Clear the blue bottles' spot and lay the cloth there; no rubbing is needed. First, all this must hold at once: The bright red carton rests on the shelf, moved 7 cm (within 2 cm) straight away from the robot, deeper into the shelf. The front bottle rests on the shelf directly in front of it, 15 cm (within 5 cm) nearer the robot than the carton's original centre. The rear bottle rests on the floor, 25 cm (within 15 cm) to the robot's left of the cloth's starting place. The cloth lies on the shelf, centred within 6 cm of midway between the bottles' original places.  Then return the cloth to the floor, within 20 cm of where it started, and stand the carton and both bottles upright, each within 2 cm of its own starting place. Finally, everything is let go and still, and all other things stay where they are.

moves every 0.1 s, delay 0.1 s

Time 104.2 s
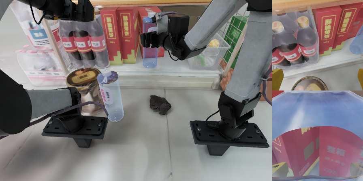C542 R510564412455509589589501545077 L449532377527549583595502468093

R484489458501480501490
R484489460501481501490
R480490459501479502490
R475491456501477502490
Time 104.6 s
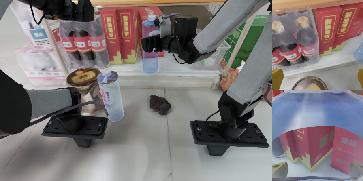C542 R509564401443511581582501557077 L449532377527549583595502468093

R477491462501479502490
R469495465501476502490
R464499467500474503490
R456501474501473503490
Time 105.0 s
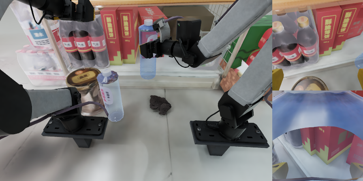C542 R504567390429514569570502571077 L449532377527549583595502468093

R451497483504472504490
R461488492506479505490
R459482499507480506490
R454475505510479508490
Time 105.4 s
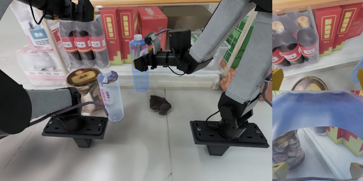C542 R495579382416522550553508584077 L449532377527549583595502468093

R456470507511480509490
R455477504510479508490
R454485501508478507490
R456487500508479507490
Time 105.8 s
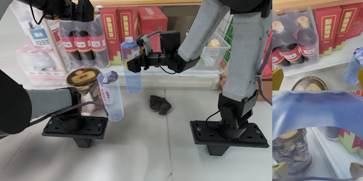C542 R485581384409519537539508592077 L449532377527549583595502468093

R462494499508482507490
R467498499508485508490
R469502501508487507490
R475497501506489506490
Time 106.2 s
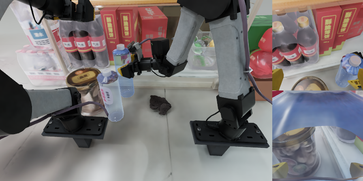C542 R476589383405517525527508596077 L449532377527549583595502468093

R481494501506491506490
R483489501508492507490
R484490502507494507490
R486494501506494505490
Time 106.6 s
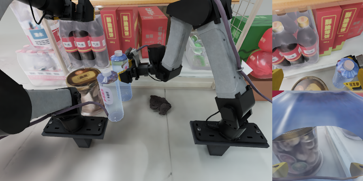C542 R473595383404515521523507597077 L449532377527549583595502468093

R487496501504495504490
R489498501503495503490
R490501501502496502490
R491504500501496502490
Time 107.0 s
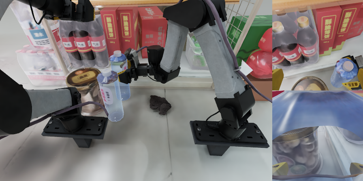C542 R472595384403512520520504598077 L449532377527549583595502468093

R492507500501496502490
R493509500500496501490
R494509500
R495509501
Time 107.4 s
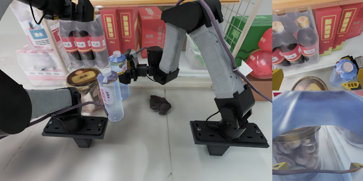C542 R471595383402509518518502598077 L449532377527549583595502468093

R495509501
R495509501
R495508501
R496508501
